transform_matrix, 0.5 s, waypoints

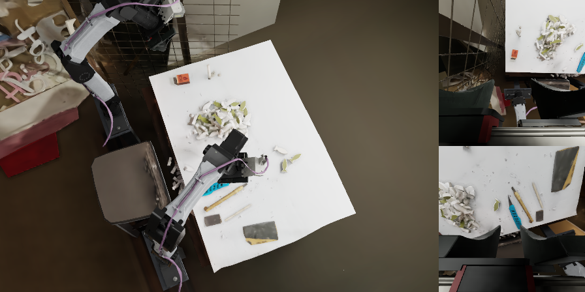R 314 -148 173, 31 -14 -94, -41 -91 0, 47. L 272 349 323, 48 -1 -88, -3 -100 0, 87. Camera 175 -382 1405, 12 26 -96, 92 -40 0
right matrix: 0.859 -0.408 0.310 0.314 -0.382 -0.913 -0.143 -0.148 0.341 0.005 -0.940 0.173; gripper: 0.047
left matrix: 0.876 -0.026 0.482 0.272 -0.023 -1.000 -0.012 0.349 0.482 0.000 -0.876 0.323; gripper: 0.087

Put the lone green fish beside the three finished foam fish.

right matrix: 0.743 -0.628 0.231 0.336 -0.595 -0.778 -0.198 -0.093 0.305 0.010 -0.952 0.101
